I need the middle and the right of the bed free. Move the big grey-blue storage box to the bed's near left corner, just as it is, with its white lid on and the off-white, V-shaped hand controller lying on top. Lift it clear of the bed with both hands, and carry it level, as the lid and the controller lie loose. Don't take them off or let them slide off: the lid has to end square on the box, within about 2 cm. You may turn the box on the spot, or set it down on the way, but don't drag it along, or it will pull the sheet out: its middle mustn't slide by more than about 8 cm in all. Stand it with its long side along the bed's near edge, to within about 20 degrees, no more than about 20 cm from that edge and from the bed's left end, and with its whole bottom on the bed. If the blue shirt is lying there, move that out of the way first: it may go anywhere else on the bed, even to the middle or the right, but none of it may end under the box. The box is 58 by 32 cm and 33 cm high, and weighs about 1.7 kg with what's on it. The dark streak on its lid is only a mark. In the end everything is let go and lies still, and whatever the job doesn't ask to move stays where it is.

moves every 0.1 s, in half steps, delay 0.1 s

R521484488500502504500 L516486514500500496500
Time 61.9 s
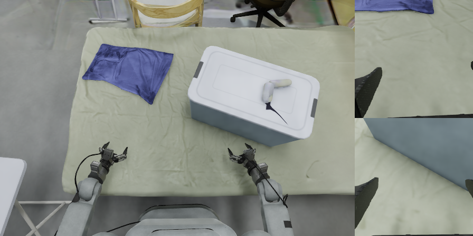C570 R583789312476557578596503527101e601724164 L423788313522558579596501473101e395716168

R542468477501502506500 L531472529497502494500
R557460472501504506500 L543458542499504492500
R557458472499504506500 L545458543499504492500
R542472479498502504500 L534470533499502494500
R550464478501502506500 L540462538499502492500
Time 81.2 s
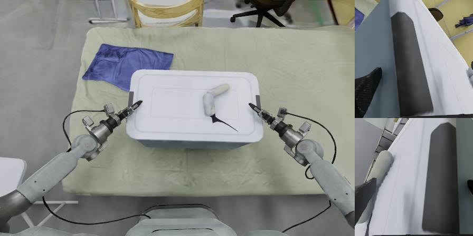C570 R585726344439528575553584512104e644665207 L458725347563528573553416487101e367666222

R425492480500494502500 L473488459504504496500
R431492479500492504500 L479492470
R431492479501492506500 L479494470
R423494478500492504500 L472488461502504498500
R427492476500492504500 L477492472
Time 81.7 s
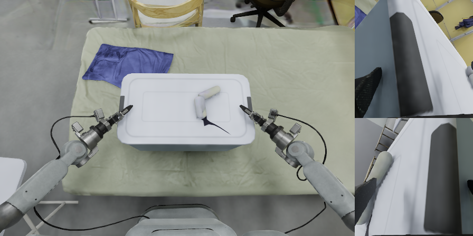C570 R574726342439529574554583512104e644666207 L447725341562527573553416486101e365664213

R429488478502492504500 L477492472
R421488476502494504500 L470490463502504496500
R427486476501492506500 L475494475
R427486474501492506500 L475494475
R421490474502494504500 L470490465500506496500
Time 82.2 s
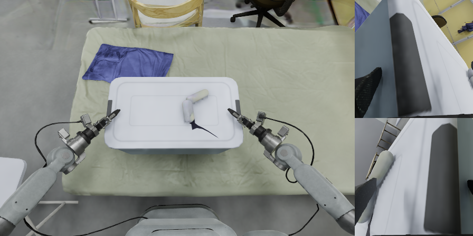C570 R562726338437529573553584513104e644669208 L435725336561527575553416487101e365661203

R425486474502492504500 L475494475
R425486472500492504500 L475492477
R419486473502494504500 L468490467502504496500
R425482472503492506500 L473494477
R424484470501492506500 L475496477
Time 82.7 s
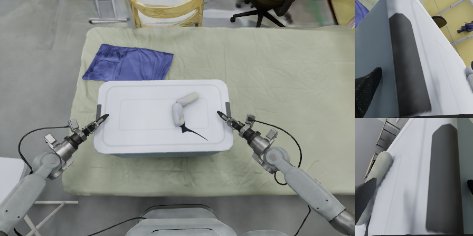C570 R549727335437529572554583514104e643675208 L423725331560527575553416488101e365659196

R418486471502494504500e490552499 L470492469502506496500
R426484468503492506500e492544497 L476494479
R426482466501492506500 L476494479
R420486468500494504500 L470492469502504496500
R424482468503492508500 L473494477
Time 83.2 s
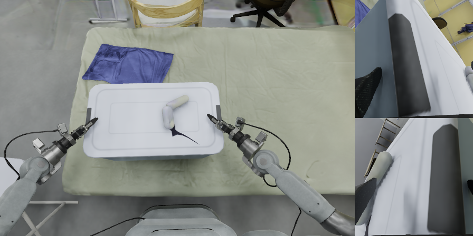C570 R536727331437530572554583513104e641685208 L409725326560527576553416488101e366657191

R426482466503492506500 L476494479
R420484468502494504500 L471492473500506496500
R426482466501492506500 L474494479
R426480466501492506500 L474492481
R420484467502494504500 L467490475502506496500
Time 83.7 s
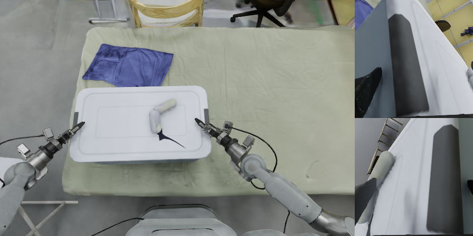C570 R526727328436529571554583514104e638694210 L399725322559528576554416489101e367656188

R426480466503492508500 L474492481
R426482464501492508500 L472494481
R422484466502496504500 L467494473501506494500
R428482464501494506500e472550505 L472496481
R430482463501492506500e470548505 L474498483
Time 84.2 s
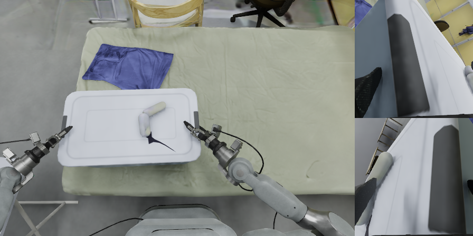C570 R511726323436529571553584514104e632706213 L385725317559528576554417489101e367656188

R426486466502494504500 L470494479502504496500
R417492459501492506500 L460502480
R421496460501494506500 L464510482
R436506467501494506500 L480522484500504496500
R442514470501494506500 L487528487
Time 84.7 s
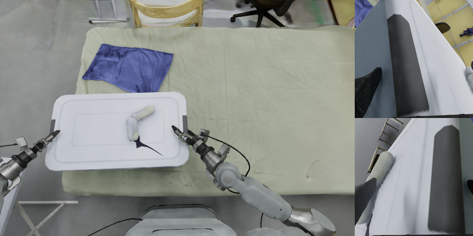C570 R499728319436528571553583515104e625716214 L372727313558527576554416488101e366656190

R457522477500494504500 L501530490500506496500
R465524478498494504500 L509528493500506496500
R474512479498494504500 L518516496500504496500
R476506481499496506500 L520510498
R476506483501496506500e487516487 L520510500502504496500
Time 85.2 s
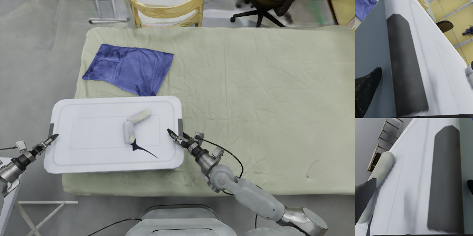C570 R496734318436528571553583515104e622720214 L369733312559528576554417489101e366658194

R476506481500494504500 L520508498502504496500
R478502480500494504500 L520506496502504496500
R480502482500494504500 L522504496502506496500
R480502482498494504500 L522504498501506494500
R482506482498496504500 L522504496501504494500
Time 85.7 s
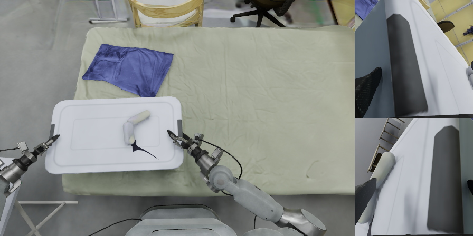C570 R496736318435528571553583516104e621721213 L369736312559528576554417489101e365658196

R484512480498496504500 L521506494502504496500
R486514479 L519506494502504496500
R488518481 L518506496500504496500
R488518481 L520504496500506496500
R488516481 L520504496500506496500
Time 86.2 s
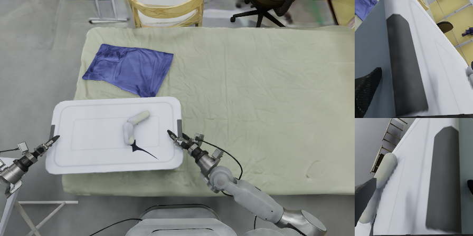C570 R496736317435525571551584517104e621721212 L369737311559527576554416488101e365658197

R488516481 L520504496
R488518481 L520504496
R488518481 L520504496
R488516481 L519504494
R486516481 L519504494
R486518481 L519504494
R488518481 L519504494
R488516481 L519504494
R486516481 L519504494
R486518481 L519504494
R488518481 L519504494
R497516490 L508506497
R506516497 L496506500
R526516499 L476508499
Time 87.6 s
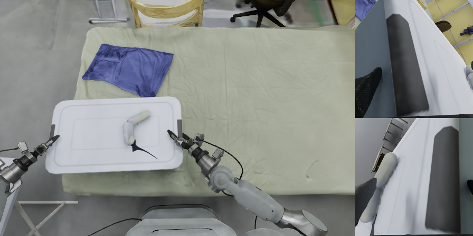C570 R496735317433525570550585517103e623718211 L369737312561525575552415486101e365659199

R544516499 L455508493
R554504498 L440494486496496504500
R551492492495502494500 L431484477495494507500
R547470489 L435458479499494506500
R545460489 L440450480499496506500
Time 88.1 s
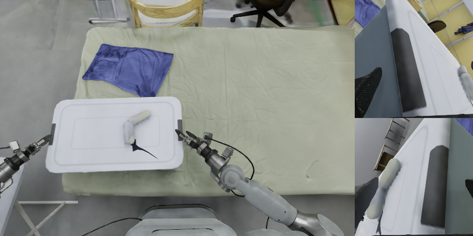C570 R506729316432525569549585518101e630709209 L361730311563524574550414485101e365660201

R537460490e528452483 L447448480498496504500
R531464491e523456485 L452452481498494504500
R522490496 L464476486498494504500
R512512501 L475498491499496506500
R510524501 L483510490496496504500
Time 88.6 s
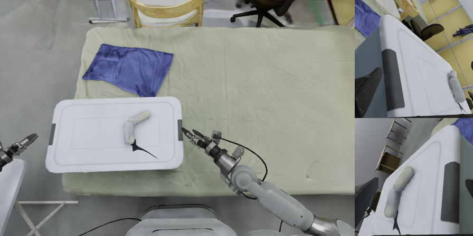C570 R511718314432524569549585519101e636699207 L356720309563523574550415485101e365659197

R510524501 L483510492496496504500
R510524501 L483512490496496504500
R510524503 L483512490496496504500
R506518503 L485510492
R504510502 L491508495
